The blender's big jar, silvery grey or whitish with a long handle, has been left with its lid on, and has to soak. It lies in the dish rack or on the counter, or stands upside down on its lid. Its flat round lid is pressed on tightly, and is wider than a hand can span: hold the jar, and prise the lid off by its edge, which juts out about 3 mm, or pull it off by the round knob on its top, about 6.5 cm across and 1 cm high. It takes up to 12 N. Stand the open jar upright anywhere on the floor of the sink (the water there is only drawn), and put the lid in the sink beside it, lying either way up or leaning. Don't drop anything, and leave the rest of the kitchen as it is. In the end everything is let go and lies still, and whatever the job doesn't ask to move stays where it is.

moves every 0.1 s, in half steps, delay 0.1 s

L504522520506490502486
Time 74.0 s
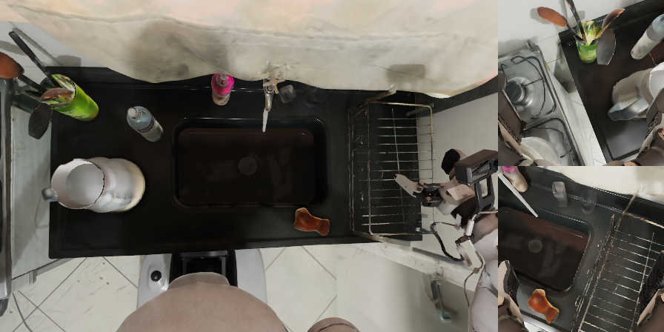C580 R608636270468557575592500539121e627632151 L385629264527555579595501467121e375647156

L509542541510478507487
L515550537506482506492
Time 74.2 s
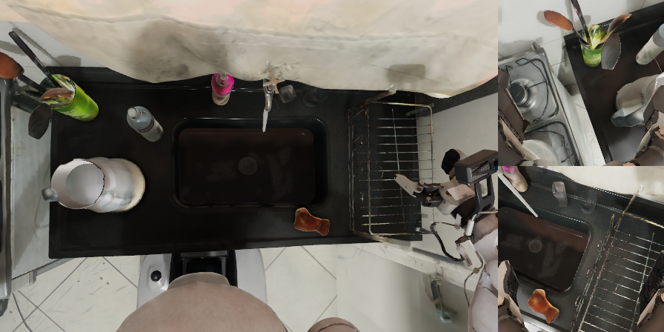C580 R608636270468557575592500539121e627632151 L385631267521553582596503474113e376648156

L514554531510482507486
L508564531513478509486
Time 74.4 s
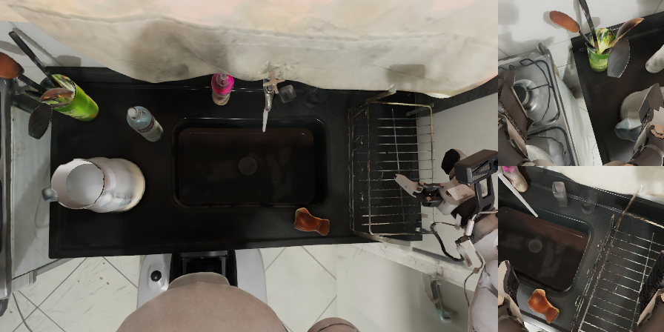C580 R608636270468557575592500539121e627632151 L386636271513551585598507481106e378651154

L512558521510484507491
L507560509512486507485
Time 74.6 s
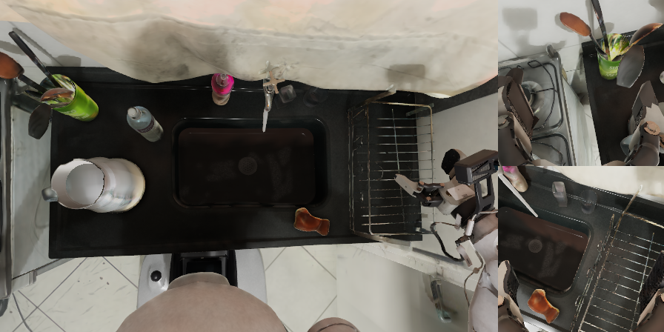C580 R608636270468557575592500539121e627632151 L386642274505546588599511489096e380654151

L496566502517482509486
L498562498512486505491
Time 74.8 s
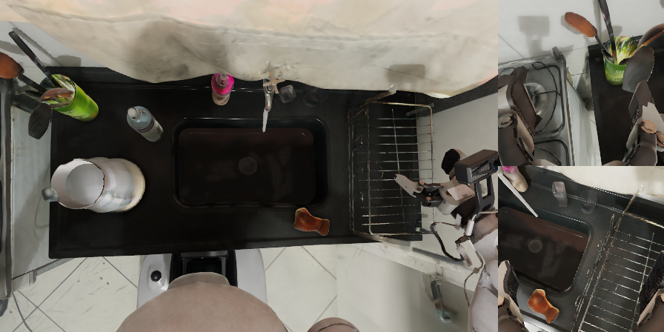C580 R608636270468557575592500539121e627632151 L385647275497541591599515496087e383657148

L497560484512490503486
L490562475518488507487
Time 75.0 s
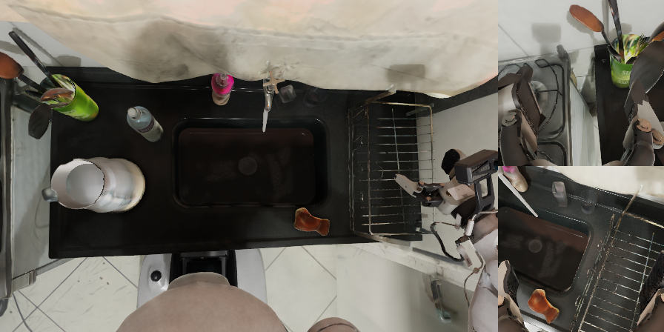C580 R608636270468557575592500539121e627632151 L385652275492536593598517502080e389660143

L490570471516488505492
L495562462516492505485
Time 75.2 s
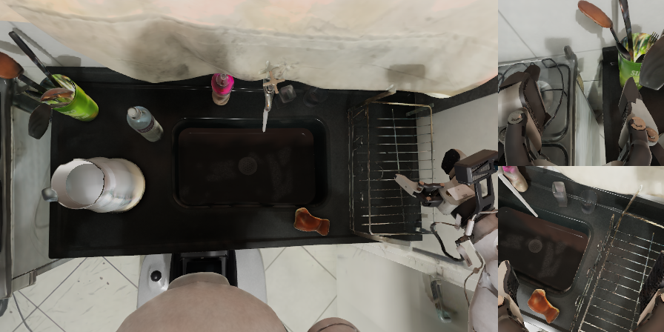C580 R608636270468557575592500539121e627632151 L383658272487529595598520508071e395663137

L496560452516494505486
L494562445516494503492
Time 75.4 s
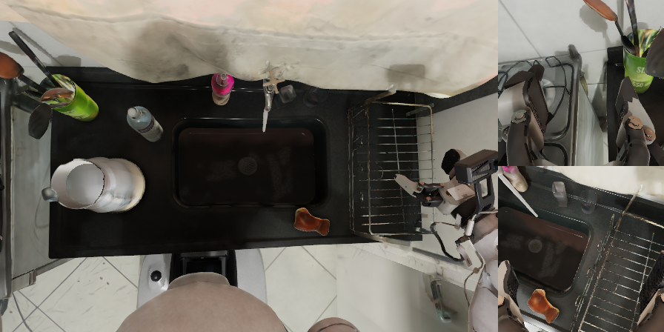C580 R608636270468557575592500539121e627632151 L383663269484521596597522511061e403664130

L495546464508494501500
L499544460506496500486
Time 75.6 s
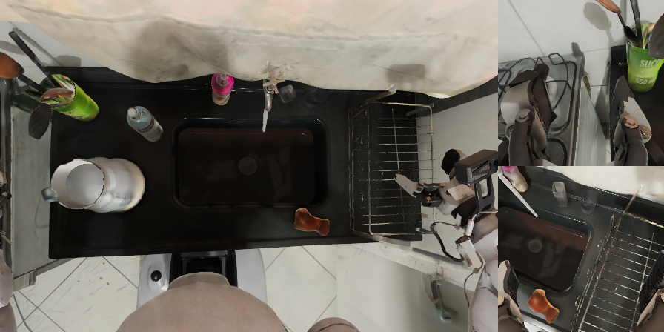C580 R608636270468557575592500539121e627632151 L382668264482516597596523515057e410664125

L504538450514498505486
L503554438512496503491
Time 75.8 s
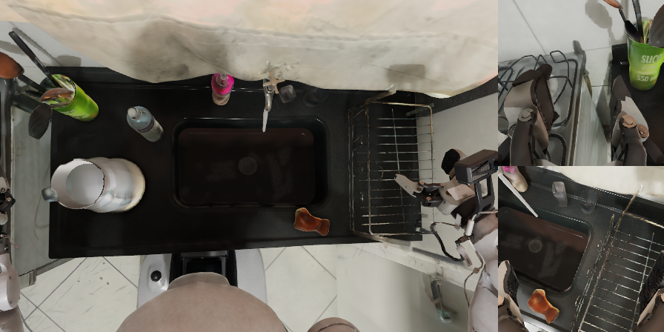C580 R608636270468557575592500539121e627632151 L382671259480509598596524517045e416662121

L503540460506498500500
L509536461506500498491
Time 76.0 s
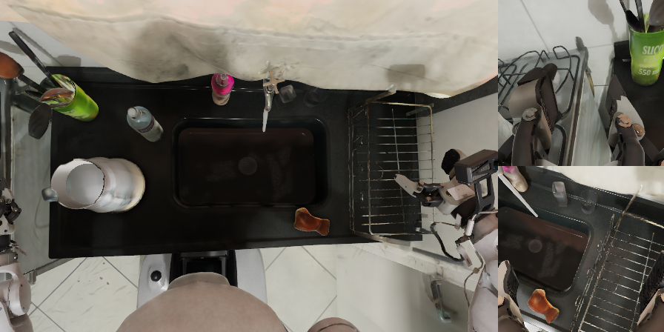C580 R608636270468557575592500539121e627632151 L383675255480506598595524518044e420661118

L516536449512500501491
L517550437510498501494
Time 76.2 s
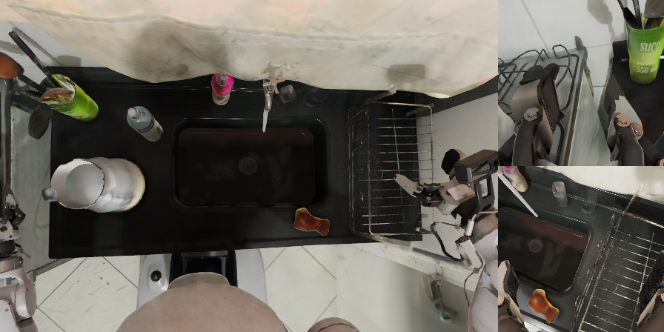C580 R608636270468557575592500539121e627632151 L384677251480502598595524519038e424660116

L513536459
L521536465506500498500
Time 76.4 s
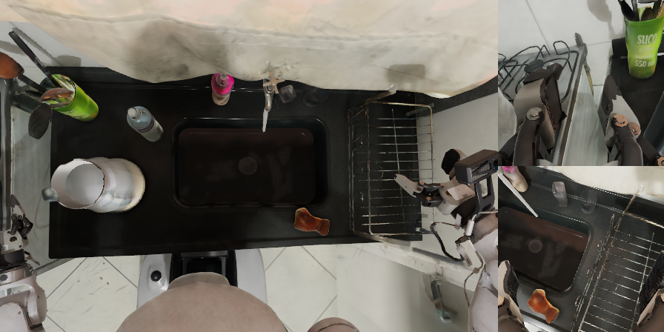C580 R608636270468557575592500539121e627632151 L385681245479499598595524520035e428658114

L533536460512502501500
L536552451512500499500
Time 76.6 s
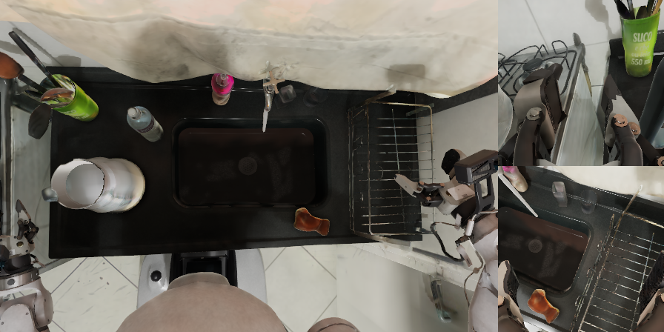C580 R608636270468557575592500539121e627632151 L388683242480494598595523520035e431658113

L522536468506500498500
L530538478506498498500
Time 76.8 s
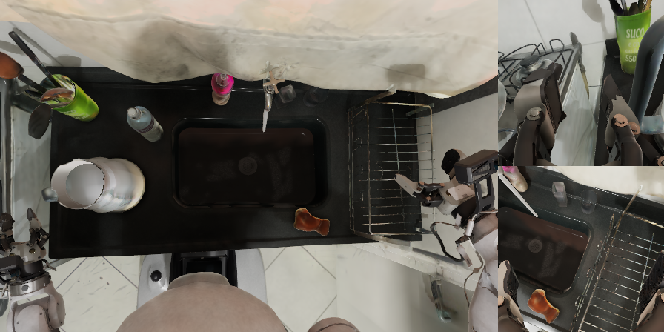C580 R608636270468557575592500539121e627632151 L391688238480490598595522521035e434657112

L546538481514500501500
L552548482514500499500
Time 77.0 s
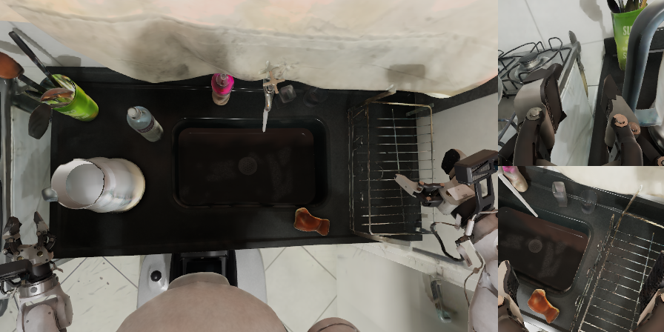C580 R608636270468557575592500539121e627632151 L395690235480487597595522522035e436658113

L533534488510500499500
L528528502508500499500
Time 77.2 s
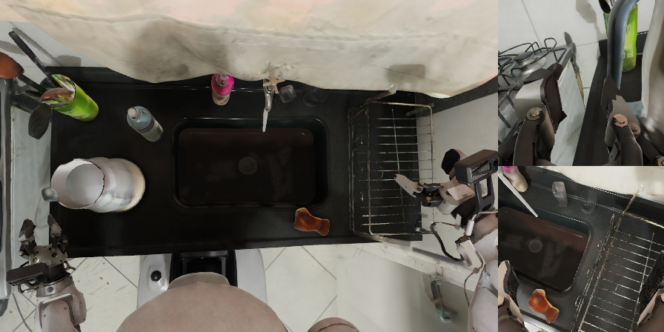C580 R608636270468557575592500539121e627632151 L399695234480482596595521523035e438660114

L527524510508498499500
L527524510506498498500
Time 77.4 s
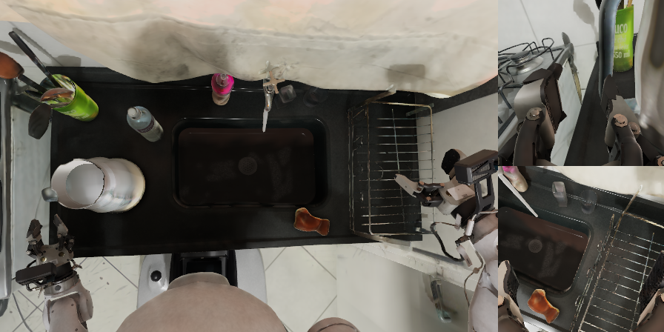C580 R608636270468557575592500539121e627632151 L402697234480479596595521524035e440662115

L521520508506500500500
L518516507
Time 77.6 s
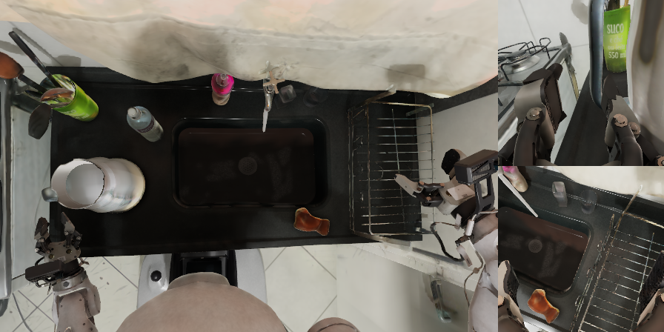C580 R608636270468557575592500539121e627632151 L405700235480477595595520525035e441665117

L514512507504500498500
L512510505
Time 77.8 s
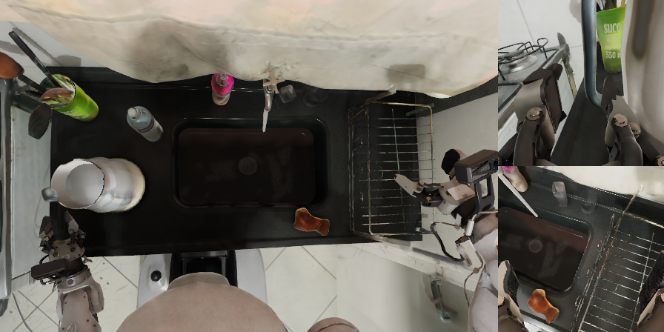C580 R608636270468557575592500539121e627632151 L406701235480476595595520525035e441666118

L510510505
L510508503502500500500
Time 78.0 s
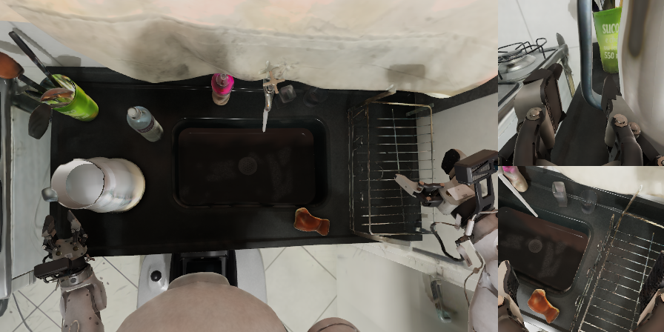C580 R608636270468557575592500539121e627632151 L406702236479475595595519526035e441667119

L510506503
L510508505504500500500
